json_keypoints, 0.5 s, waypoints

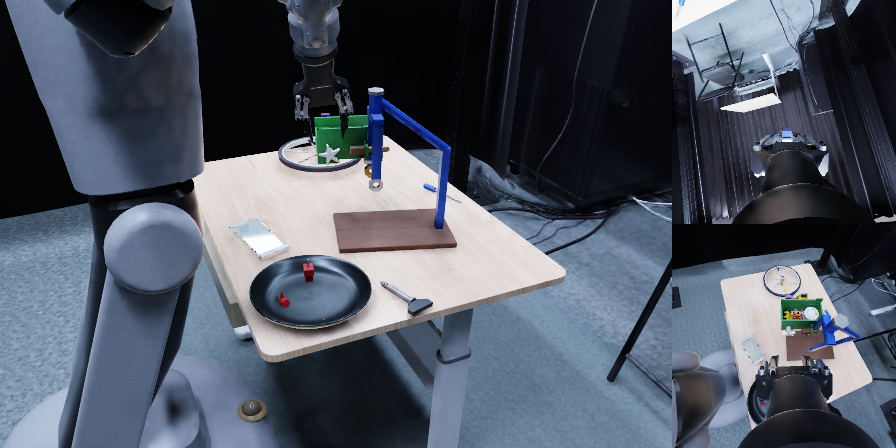R 332 16 249, 21 30 -93, 94 -33 11, 53. L 636 476 565, 97 -15 -20, 20 96 22, 20. Camera -24 -905 628, 33 81 -49, 93 -38 -1
{"right": {"points": [306.1, -20.7, 360.8, 297.5, 27.7, 245.4, 365.7, 3.6, 253.1]}, "left": {"points": [519.6, 494.7, 589.1, 639.6, 495.3, 569.7, 631.9, 457.2, 561.2]}}

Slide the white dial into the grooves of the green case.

{"right": {"points": [357.3, -92.5, 398.8, 313.3, 9.1, 331.5, 398.1, -24.3, 296.6]}, "left": {"points": [467.2, 413.6, 569.0, 574.3, 373.8, 529.7, 562.2, 348.6, 532.3]}}
